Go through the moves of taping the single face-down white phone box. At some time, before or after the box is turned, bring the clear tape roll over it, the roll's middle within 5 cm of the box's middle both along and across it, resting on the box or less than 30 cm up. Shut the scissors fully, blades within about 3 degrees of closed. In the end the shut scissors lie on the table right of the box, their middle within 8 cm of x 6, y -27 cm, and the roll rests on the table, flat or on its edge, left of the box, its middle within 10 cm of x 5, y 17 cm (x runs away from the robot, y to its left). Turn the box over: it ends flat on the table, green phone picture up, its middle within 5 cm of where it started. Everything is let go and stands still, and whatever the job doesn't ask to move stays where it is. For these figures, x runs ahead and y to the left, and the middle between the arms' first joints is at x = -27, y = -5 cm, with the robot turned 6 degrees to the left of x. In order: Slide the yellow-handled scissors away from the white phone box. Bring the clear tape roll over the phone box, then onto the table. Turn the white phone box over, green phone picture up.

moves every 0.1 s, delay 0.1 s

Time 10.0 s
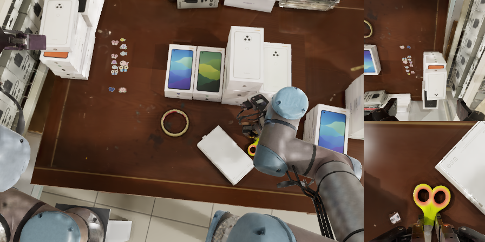C572 R560752312500600501400500509020 L418649337503587550400498509088

R506501494
R504502495
R504502496
R503502497
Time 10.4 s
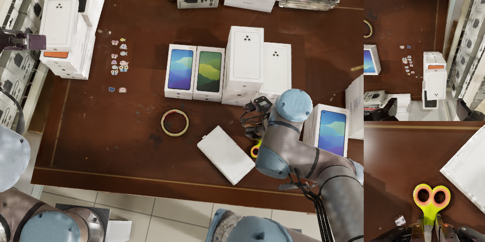C572 R562752310500600500400500509020 L418649337503587550400498509088

R503502497
R503502497
R503503497
R503503497
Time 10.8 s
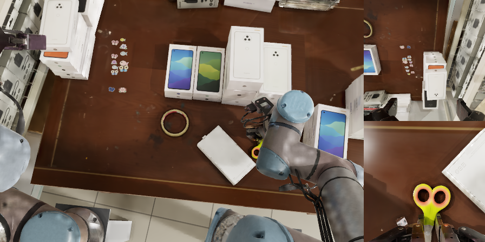C572 R563752310500600500400500509020 L418649337503587550400498509088

R503503497
R503503497
R503503497
R503502497
